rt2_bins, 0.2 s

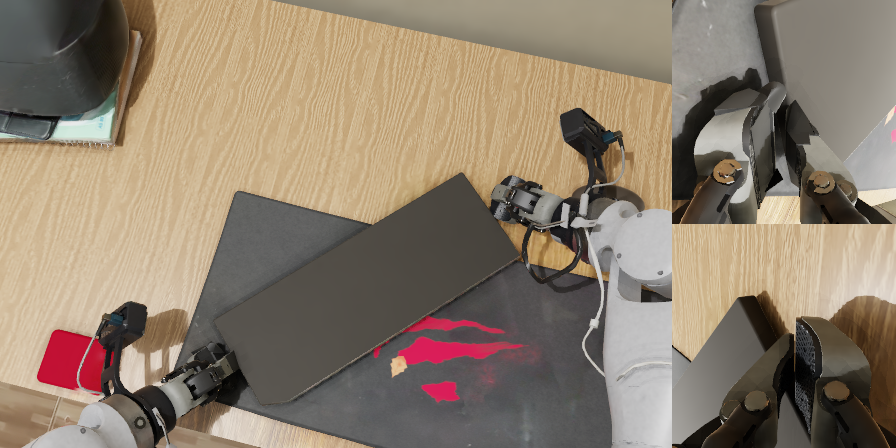R 554 -94 18, 38 65 -66, 7 -73 -68, 0. L 262 188 19, 60 -42 -68, 39 -58 71, 0. Camera 223 44 873, 27 7 -96, 23 -97 0

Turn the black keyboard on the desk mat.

0 133 122 131 127 126 125 255 125 135 128 131 129 129 255
